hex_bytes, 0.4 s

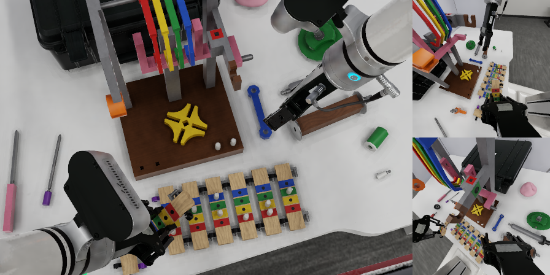R 111 701 298, -34 94 6, 64 19 75, 61. L -61 726 142, 46 83 33, 58 0 -81, 23. Camera 822, 0 94 34, 100 0 0

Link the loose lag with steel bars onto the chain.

8008008008008008000008D18618397FE8FBA6ADAD
